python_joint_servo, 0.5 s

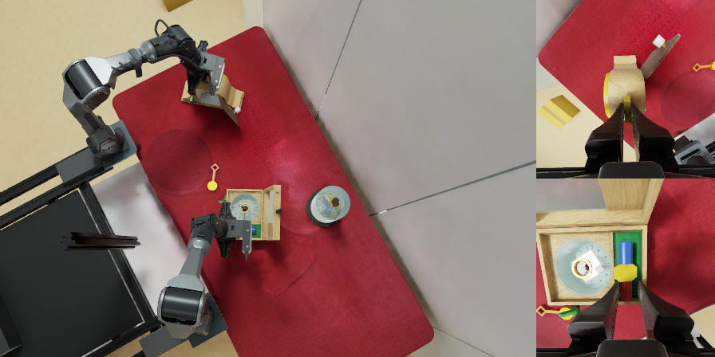R joints 54 100 -45 -25 41 101, 209 -129 66, 21 -12 -97, -49 -87 0, 28. L joints 10 101 -74 -9 61 52, 357 321 171, 13 -10 -99, -64 -77 -1, 9. Camera 283 -223 1397, 8 14 -99, 88 -48 0
right.servo_j([0.944, 1.746, -0.781, -0.436, 0.722, 1.764])
right.gripper.move(0.028)
left.servo_j([0.170, 1.754, -1.286, -0.163, 1.067, 0.904])
left.gripper.move(0.009)

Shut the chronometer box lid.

right.servo_j([0.941, 1.589, -0.928, -0.395, 0.980, 1.580])
right.gripper.move(0.036)
left.servo_j([0.167, 1.753, -1.284, -0.167, 1.072, 0.898])
left.gripper.move(0.000)
